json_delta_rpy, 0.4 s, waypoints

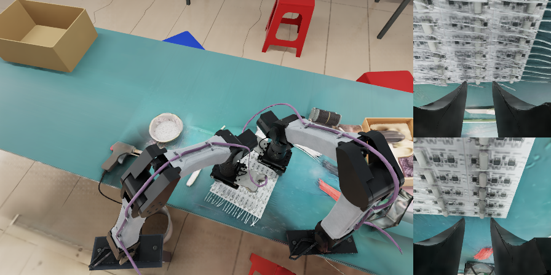R 249 -225 17, -7 -4 -100, 86 -51 -5, 34. L 227 -1 22, -12 -10 -99, -86 51 5, 33. Camera -48 47 815, 49 0 -87, -3 -100 -2

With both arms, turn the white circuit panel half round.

{"right": {"position": {"x": 19.2, "y": 16.8, "z": 57.6}, "rotation": {"roll": 1.4, "pitch": -3.1, "yaw": -0.6}}, "left": {"position": {"x": -31.3, "y": -36.8, "z": 52.3}, "rotation": {"roll": 7.9, "pitch": -7.3, "yaw": -0.7}, "grip": 0.39}}
